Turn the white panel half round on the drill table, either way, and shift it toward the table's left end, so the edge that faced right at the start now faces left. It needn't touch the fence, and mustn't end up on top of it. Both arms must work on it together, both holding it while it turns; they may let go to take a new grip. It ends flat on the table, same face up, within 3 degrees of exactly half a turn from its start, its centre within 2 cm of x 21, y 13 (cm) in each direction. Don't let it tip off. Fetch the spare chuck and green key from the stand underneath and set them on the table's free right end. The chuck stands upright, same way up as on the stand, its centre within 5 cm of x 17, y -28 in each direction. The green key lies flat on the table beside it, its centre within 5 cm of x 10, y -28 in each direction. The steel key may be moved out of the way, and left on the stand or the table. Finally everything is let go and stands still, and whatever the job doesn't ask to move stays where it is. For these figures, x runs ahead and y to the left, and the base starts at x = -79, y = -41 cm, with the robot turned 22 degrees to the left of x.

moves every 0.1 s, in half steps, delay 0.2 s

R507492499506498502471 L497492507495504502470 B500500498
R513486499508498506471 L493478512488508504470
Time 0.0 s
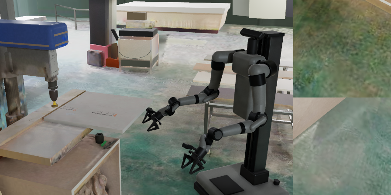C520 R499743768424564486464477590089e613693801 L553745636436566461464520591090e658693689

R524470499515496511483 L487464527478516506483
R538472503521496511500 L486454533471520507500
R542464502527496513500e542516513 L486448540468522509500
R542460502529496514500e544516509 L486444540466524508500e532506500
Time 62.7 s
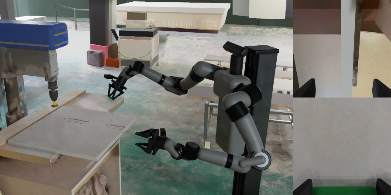C520 R447676726448578466447502584054e553659729 L489676593406501534501600499049e620686564

R498506501
R498506501
R498506501
R498506501
R498506500
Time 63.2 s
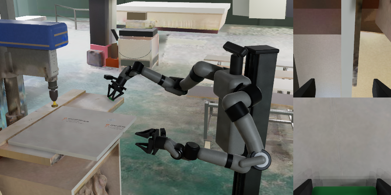C520 R447677726448578466446501584054e553659728 L489676593406501534501600499049e620686564

R500504500
hold
hold
R500504500
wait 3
R500502500500500498531
R502504500500500498531
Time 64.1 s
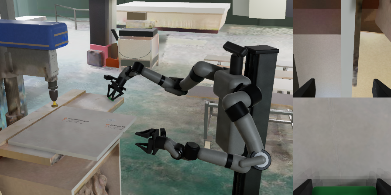C520 R447677726447578466446500584054e553660728 L489676593406501534501600499049e620686564

R502502500500500498528
R500492502500500502508
R498490501
R498494500
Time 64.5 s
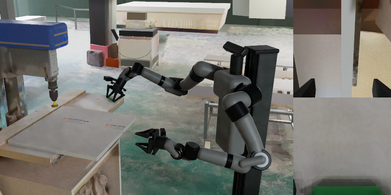C520 R447679725449579466446501584083e553660728 L489676593406501534501600499049e620686564

R500494500
R507484498
R511472497
R530460487497498505500
R547458479494496509500
R571480467488494515500
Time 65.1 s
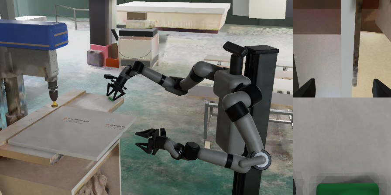C520 R448675725447578467447500585083e554660729 L489676593406501534501600499049e620686564

R586502456482492520500
R590534447478492521500
R588552440476492523500
R560582443478500521500
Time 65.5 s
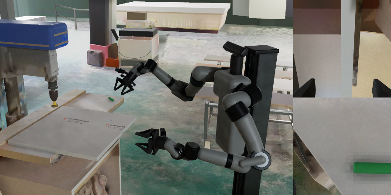C520 R464668718436564458444498583083e567675726 L489676593406501534501600499049e620686564

R533604453482510520500
R511618455484514514500
R503614457486514513500e566552418
R491612463489518512500e555536430
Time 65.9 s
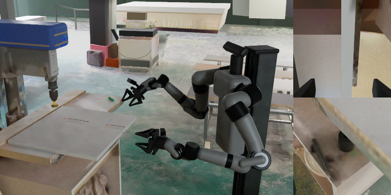C520 R471683711427550454447499584083e581692711 L489676593406501534501600499049e620686564

R486616467489520512500
R477614469490522508500
R469604478494526507500
R466578481496524507500
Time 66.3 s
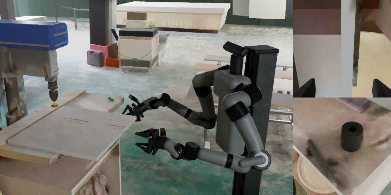C520 R468707703416540463459500591083e591700695 L489676593406501534501600499049e620686564

R467562483496520507500
R474540489497514505500
R480524489497510503500
R487506493
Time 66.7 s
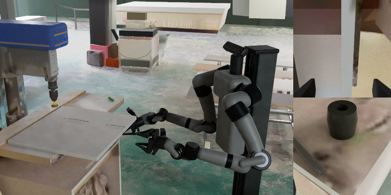C520 R462720700410536473472501596083e591701687 L489676593406501534501600499049e620686564

R494502492
R497498495
R497500497
R497500495
